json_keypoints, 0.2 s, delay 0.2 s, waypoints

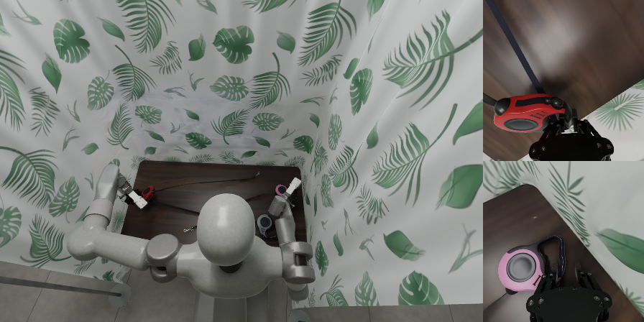R 413 -325 45, 49 -47 -74, -59 -80 12, 30. L 350 523 90, -6 -9 -99, -81 58 0, 13. Camera -143 -15 1388, 51 -1 -86, 2 -100 2
{"right": {"points": [354.2, -268.8, 133.5, 427.2, -305.4, 42.1, 398.0, -345.2, 48.3]}, "left": {"points": [357.0, 533.8, 209.8, 336.7, 532.6, 90.4, 363.3, 513.6, 90.5]}}

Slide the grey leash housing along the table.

{"right": {"points": [329.3, -250.8, 153.8, 403.8, -284.7, 61.7, 371.2, -329.2, 68.5]}, "left": {"points": [357.0, 534.3, 209.8, 341.9, 529.3, 90.4, 358.2, 517.7, 90.5]}}
